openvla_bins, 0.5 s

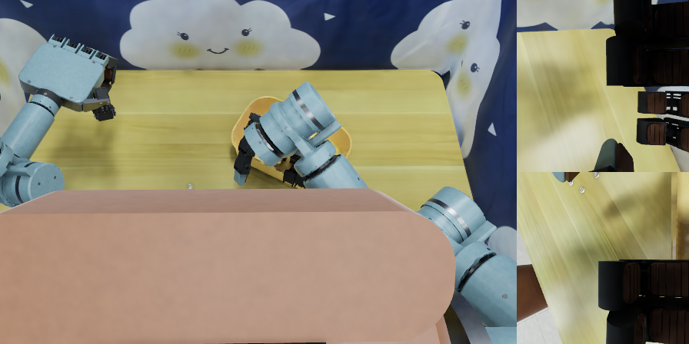R 12 10 851, -47 83 30, -63 -7 -77, 145, tips -78 -43 123, -126 -205 90, -102 -219 84, -14 -81 61, 5 -92 52. L -301 -146 825, -17 42 89, -10 -91 41, 21, tips -72 82 101, -70 109 105, -48 122 106, -12 82 60, 8 91 52. Camera 846, 1 -44 -90

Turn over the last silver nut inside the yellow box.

127 129 128 128 128 128 255 128 128 128 128 128 128 128 128 128 128 128 128 128 128 128 128 128 128 128 128 128 37 128 128 128 128 128 128 128 128 128 128 128 128 128 128 128
